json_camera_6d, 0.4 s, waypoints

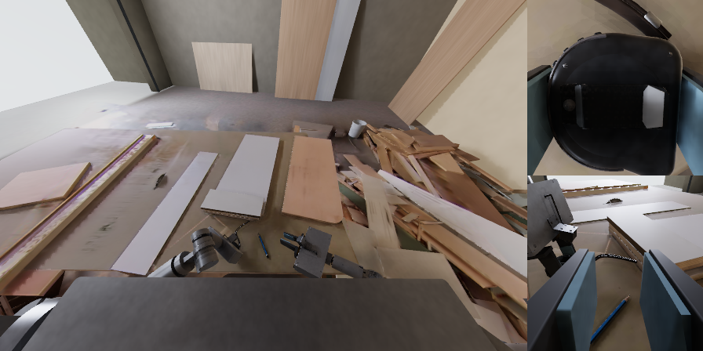R 84 244 566, -85 -20 49, 51 -60 62, 22. L -144 329 663, 14 55 83, 79 44 -42, 54. Base. Camera 740, 1 -71 -71
{"right": {"position": [0.084, 0.244, 0.566], "rotation": [-0.168, -0.776, -0.608, 0.508, -0.597, 0.622], "gripper": 0.022}, "left": {"position": [-0.144, 0.329, 0.663], "rotation": [0.596, -0.713, 0.370, 0.791, 0.441, -0.424], "gripper": 0.054}, "base": [0.000, 0.000, 0.000]}

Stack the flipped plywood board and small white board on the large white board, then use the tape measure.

{"right": {"position": [0.084, 0.244, 0.566], "rotation": [-0.167, -0.777, -0.607, 0.509, -0.595, 0.621], "gripper": 0.021}, "left": {"position": [-0.146, 0.292, 0.648], "rotation": [0.408, -0.787, 0.463, 0.907, 0.290, -0.307], "gripper": 0.013}, "base": [0.000, 0.000, 0.000]}
